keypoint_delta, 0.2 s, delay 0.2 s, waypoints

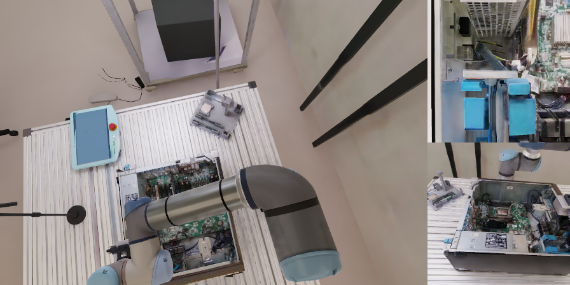R -253 949 -159, 3 100 0, 98 -3 20, 42. Camera 1114, 0 96 29, 100 0 0

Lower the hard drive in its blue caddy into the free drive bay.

R500481500500499500500499500
